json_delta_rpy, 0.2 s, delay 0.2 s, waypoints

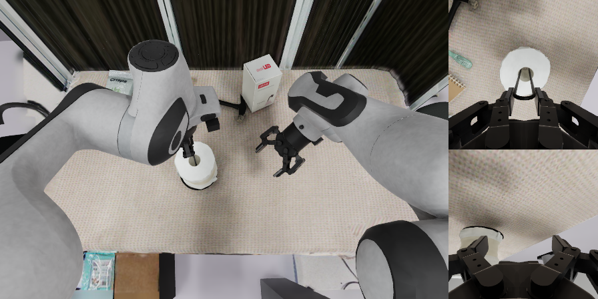R 464 -139 136, -36 60 -71, -85 -52 0, 85. L 473 83 285, 1 1 -100, -97 -24 -1, 28. Camera 211 -15 901, 37 1 -93, -3 -100 -2

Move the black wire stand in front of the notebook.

{"right": {"position": {"x": -0.5, "y": 0.0, "z": -0.1}, "rotation": {"roll": 0.2, "pitch": 0.2, "yaw": -0.1}}, "left": {"position": {"x": 7.6, "y": 66.7, "z": 12.3}, "rotation": {"roll": -0.3, "pitch": 0.6, "yaw": 0.4}, "grip": 0.00}}
